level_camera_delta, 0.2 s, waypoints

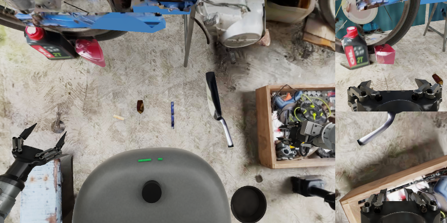R 507 753 -31, 0 100 1, 31 0 95, 38. L -328 654 -10, 23 59 77, 96 -2 -28, 97. Camera 894, 7 99 7, 100 -7 0

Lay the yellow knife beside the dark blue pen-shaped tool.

R624491472499459499501
